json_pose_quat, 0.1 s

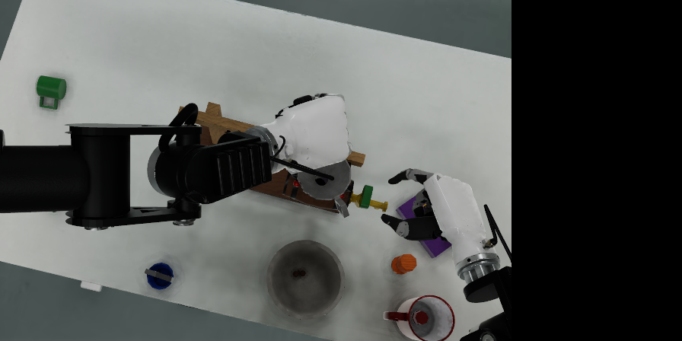R 413 -142 145, -2 93 -37, 100 5 6, 46, tips -57 128 164, -65 192 181, -59 123 127, -78 125 114, -99 131 105. L 431 -7 237, 14 6 -99, 54 -84 2, 46, tips 5 111 197, 5 189 200, 20 129 150, 41 136 144, 62 141 138. Camera 199 -2 1002, 23 7 -97, 28 -96 0
{"right": {"position": [0.413, -0.142, 0.145], "rotation": [0.390, -0.558, -0.610, -0.405], "gripper": 0.046, "thumb": [-0.057, 0.128, 0.164], "index": [-0.065, 0.192, 0.181], "middle": [-0.059, 0.123, 0.127], "ring": [-0.078, 0.125, 0.114], "little": [-0.099, 0.131, 0.105]}, "left": {"position": [0.431, -0.007, 0.237], "rotation": [0.010, -0.956, -0.282, -0.075], "gripper": 0.046, "thumb": [0.005, 0.111, 0.197], "index": [0.005, 0.189, 0.200], "middle": [0.020, 0.129, 0.150], "ring": [0.041, 0.136, 0.144], "little": [0.062, 0.141, 0.138]}}

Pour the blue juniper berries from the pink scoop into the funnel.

{"right": {"gripper": 0.051, "index": [-0.065, 0.191, 0.181]}, "left": {"position": [0.425, 0.040, 0.252], "rotation": [-0.035, -0.948, -0.317, -0.013], "gripper": 0.000}}
